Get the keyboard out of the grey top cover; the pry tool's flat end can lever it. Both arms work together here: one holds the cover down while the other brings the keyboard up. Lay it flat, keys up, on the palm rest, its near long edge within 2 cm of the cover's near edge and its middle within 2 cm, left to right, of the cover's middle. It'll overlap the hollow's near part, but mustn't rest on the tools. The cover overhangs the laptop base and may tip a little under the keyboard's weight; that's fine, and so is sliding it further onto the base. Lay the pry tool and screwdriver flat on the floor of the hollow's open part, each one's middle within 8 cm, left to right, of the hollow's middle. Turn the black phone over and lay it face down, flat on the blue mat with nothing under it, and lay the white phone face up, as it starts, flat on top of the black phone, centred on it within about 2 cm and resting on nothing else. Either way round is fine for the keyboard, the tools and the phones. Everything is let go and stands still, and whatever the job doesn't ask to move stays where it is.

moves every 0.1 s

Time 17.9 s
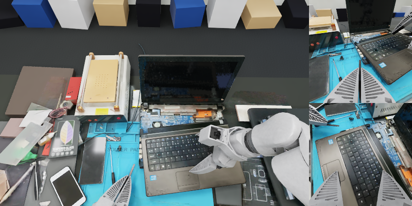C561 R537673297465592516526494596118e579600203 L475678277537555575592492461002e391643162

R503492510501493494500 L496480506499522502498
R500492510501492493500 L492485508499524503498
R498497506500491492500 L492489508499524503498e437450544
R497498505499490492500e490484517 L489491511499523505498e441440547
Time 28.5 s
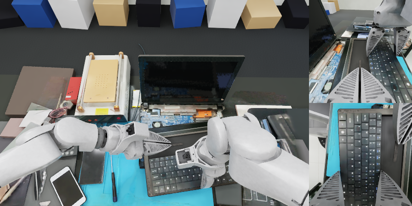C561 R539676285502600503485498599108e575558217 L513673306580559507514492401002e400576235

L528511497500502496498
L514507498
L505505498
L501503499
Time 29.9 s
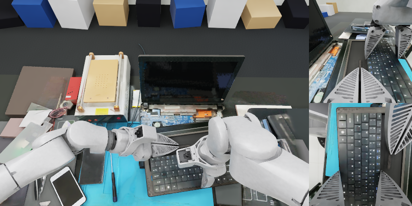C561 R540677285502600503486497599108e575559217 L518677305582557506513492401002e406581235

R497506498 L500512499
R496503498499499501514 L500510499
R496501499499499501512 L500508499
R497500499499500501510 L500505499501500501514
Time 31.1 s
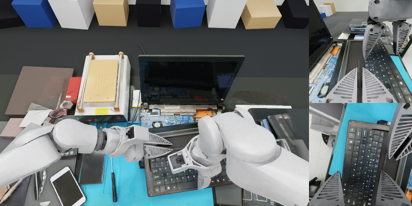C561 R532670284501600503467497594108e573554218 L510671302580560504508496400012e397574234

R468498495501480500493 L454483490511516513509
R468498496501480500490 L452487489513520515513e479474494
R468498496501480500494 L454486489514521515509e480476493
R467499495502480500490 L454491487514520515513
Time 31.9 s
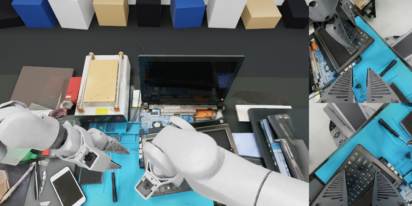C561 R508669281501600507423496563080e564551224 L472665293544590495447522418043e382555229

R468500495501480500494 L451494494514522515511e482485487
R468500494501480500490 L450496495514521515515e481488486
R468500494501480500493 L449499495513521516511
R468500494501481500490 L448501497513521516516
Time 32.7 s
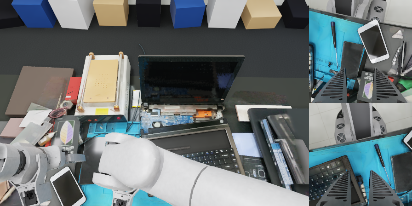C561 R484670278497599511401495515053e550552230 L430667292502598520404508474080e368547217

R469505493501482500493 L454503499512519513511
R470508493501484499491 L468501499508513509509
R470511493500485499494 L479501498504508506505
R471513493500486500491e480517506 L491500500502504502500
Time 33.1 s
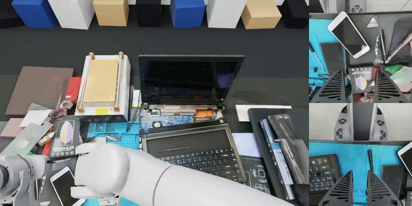C561 R472673277496599512400497493041e542555232 L419668292495595530400497491090e362547211

R471515493500487500494e481519505 L498500499e496503497
R476515492500490500493
R479512493500491500500
R487506495500495500500
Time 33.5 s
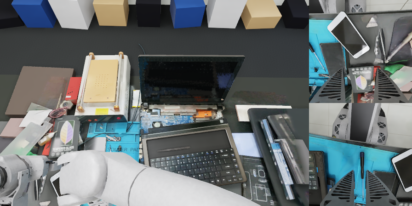C561 R464677275495599512402497480032e536560234 L419667292496595531400498492090e361548210

R493502497
R497500499
R497500499
R497500499
R497500499
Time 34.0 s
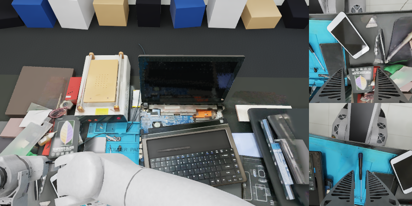C561 R463678275495599512402497480032e535561234 L419668292495595530400498492090e361548210

hold
hold
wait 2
R500507499
R500514498
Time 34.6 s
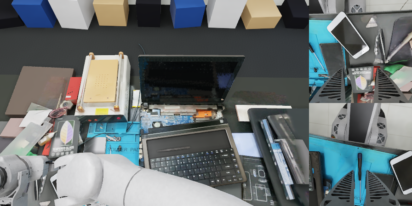C561 R462679274494599512402497479032e535562234 L419667292496595531400498492090e361548210

R500517498499500501495
R503518499499500500495
R504513499
R503508498
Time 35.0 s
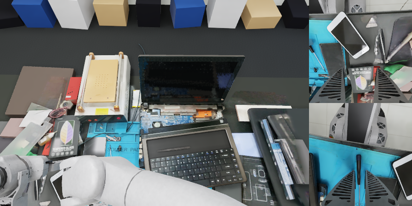C561 R462684274494599511402496479027e534565234 L419667292496595531400498492090e361548210

R503504499500500500472
R503503499500500500472
R503502500500500499491
R503502500500500499491
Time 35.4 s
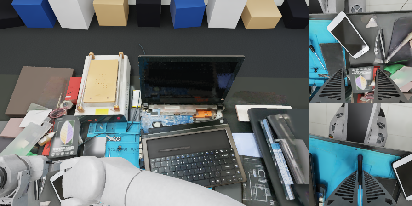C561 R462684274493599511402496479009e534565234 L419667292496595531400498492090e361548210

R503502500500500499491
R504503499
R504502499
R505492501
R507482502
R510463505500501500491
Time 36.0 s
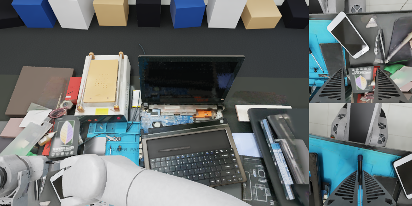C561 R464680274494599511402497479009e536562234 L419667292496595531400498492090e361548211

R511449508
R519455516501511501491e523481495 L509501502
R528467521501520501491e527488494 L517503503
R533484523501526502491 L531505505500499500500
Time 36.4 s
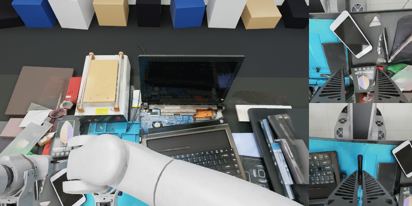C561 R473666279495599512400495498009e544556232 L423668293495595531400497492090e364548213

R532493524502527502491 L539507505
R535500523502527501491 L544508506
R534500523501527501491 L544509505500499500500
R534500522501527501491 L537516504
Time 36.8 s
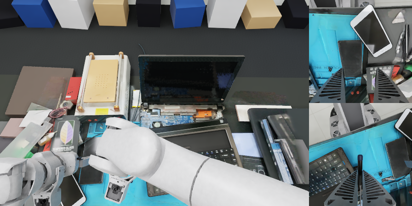C561 R486665288498599515406493534009e552555230 L439671295494595532400497491090e374549223

R535501522501528501491 L531523503
R535502521501528501491 L517525501e521508515
R535502521501528501491 L508524500e514507509
R535502521500528501491e504501498 L502513501
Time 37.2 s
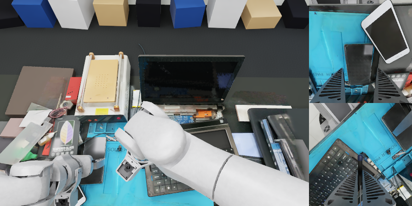C561 R500666296502599516427491567009e556557228 L445680295494595531400497491090e381552228

R535502521500528501491e502502499 L501503502
R533500524502527501491
R532500523502527501491
R532503521501526501491
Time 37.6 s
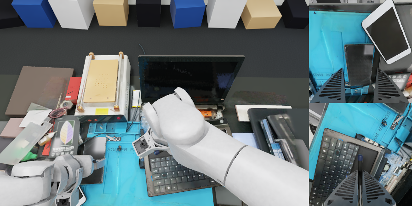C561 R515667304507599515457489590009e557559228 L445680295494595531400497491090e382553228

R530505521501525501491
R527511517500520501491 Le505495502
R522516514500514501491 Le505494502
R516517510500509501491 L502497502
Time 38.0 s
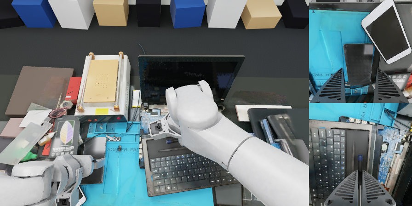C561 R527671310510599514481488597009e556565229 L445680296494595531400497491090e382552228

R512517509500507501491
R504510505500503501491
R498503502
R495499501
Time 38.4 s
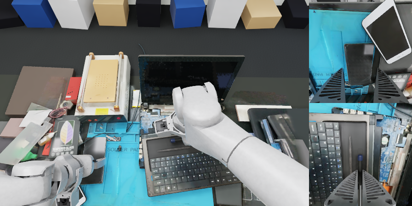C561 R530675311511599513485489598009e555568229 L445680295494595531400497491090e382551228

R496499501
R496499501
R496499501
R497499501
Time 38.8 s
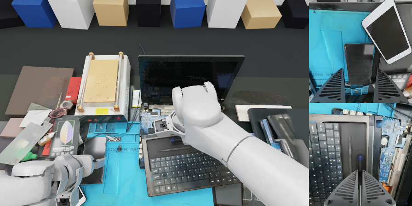C561 R529675311510599513485488598009e555568229 L445680295494595531400497491090e383551228

R498499500
hold
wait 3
R500504500 L501506500499499500500
R500508501501501500491 L502513501
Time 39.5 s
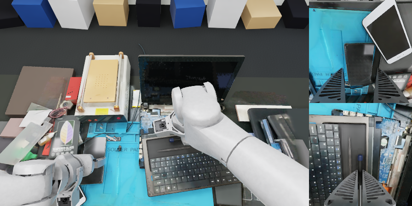C561 R529675312510599514485488598009e555568229 L445681296494595531401497490090e383552229

R500509500 L502515499
R501508499 L501515498
R501505499499500499514 L500510500
R501502499499500499512 L500506500
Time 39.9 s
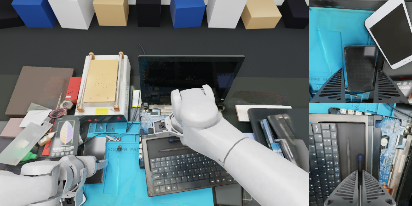C561 R528677312510598514486487598014e554570230 L446686296494595530401497489090e385554230

R501502498499500500511 L500503500500500500477
R502501498 L499502500500500500477
R502492498 L500501501500500500489
R501482498 L500501500500500500490
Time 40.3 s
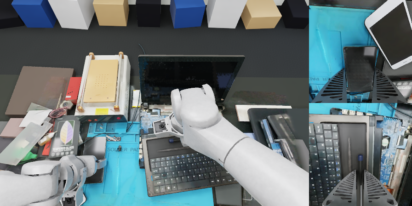C561 R528676311510599513485488598019e555568229 L445686296494595530401497489079e385554230

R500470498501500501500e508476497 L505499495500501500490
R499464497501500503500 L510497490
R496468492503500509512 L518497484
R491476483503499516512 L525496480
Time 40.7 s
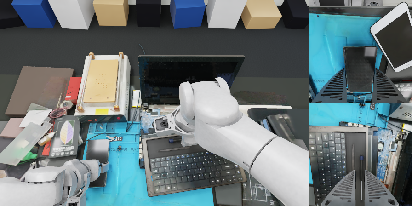C561 R525665308501599515485485598027e563561225 L450685292494595530401497490079e385554230

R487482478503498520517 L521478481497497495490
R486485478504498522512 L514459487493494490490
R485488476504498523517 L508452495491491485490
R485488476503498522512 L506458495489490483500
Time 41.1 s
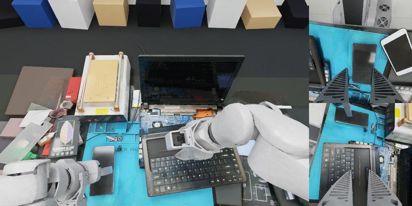C561 R519661298471594519487476596047e581562211 L457671285508598519403511480066e380549226

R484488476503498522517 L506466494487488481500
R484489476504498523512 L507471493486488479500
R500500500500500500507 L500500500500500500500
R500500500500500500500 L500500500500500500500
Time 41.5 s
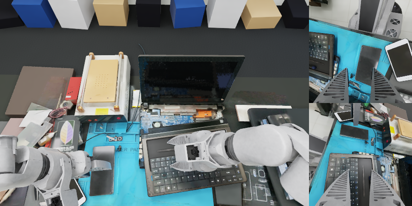C561 R515658294455587521490471595060e588566202 L458665284521597509408523469066e373548222

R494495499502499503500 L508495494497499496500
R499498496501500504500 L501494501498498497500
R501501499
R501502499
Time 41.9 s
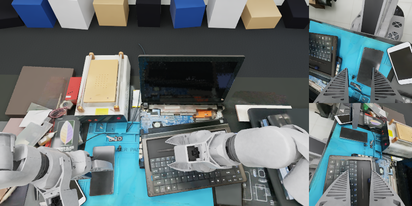C561 R513657293452585522490470595060e589566201 L459663284524597508409525467066e373548222

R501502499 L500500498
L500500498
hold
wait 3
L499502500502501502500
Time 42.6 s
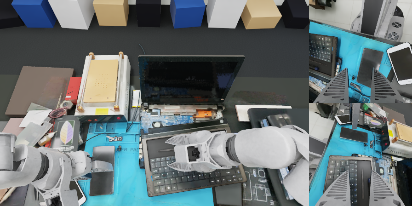C561 R513657293452585522490470595060e589567201 L459663283524597508409525467066e373548222

L498505501503502504500
L495512504507505509511
L493517506510507513511
L494518506511508516515
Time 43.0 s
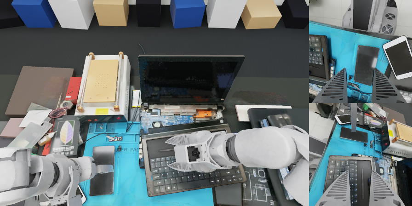C561 R514657293452585522490470595060e589567201 L457669284511598516404514476078e377548224

L494519506512508517511
L496520505510508514512
L498520503508507511507
L499519502505503506500e519502510
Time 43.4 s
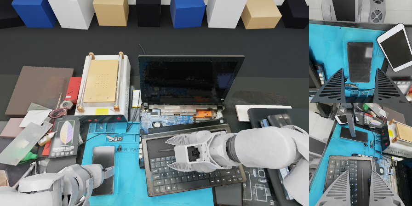C561 R514657293452585522490470595060e589567201 L454677286495596528401499486090e385550229

L501518499502501502500e515501507
L503507503
L502500504
L501498504
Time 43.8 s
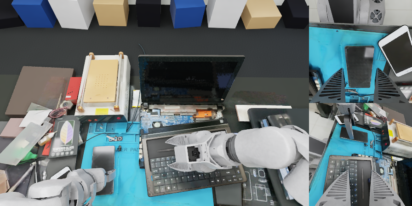C561 R514657293452585522490470595060e589567201 L455681285494596529401498487090e388550230

L500498504
L500498504
L500499503
hold
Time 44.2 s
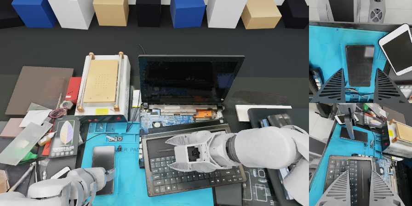C561 R514657293452585522490470595060e589567201 L455680286494595529401498487090e388550230

hold
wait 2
L500505503
L501511505
L501515502
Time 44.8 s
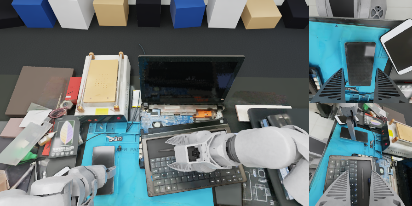C561 R514657293452585522490470595060e589567201 L455682288494595530401498486090e390551231

L500516498
L500511497e508502503
L500507497e507498502
L502502500
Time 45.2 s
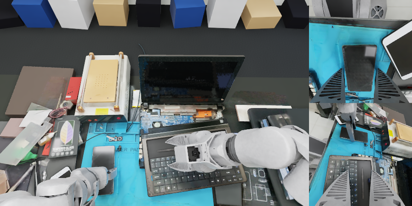C561 R514657293452585522490470595060e589567201 L455686288494595530401498487090e392552232

L501502499
L500502498499500501476
L500502497499500501476
L500502497499500500487
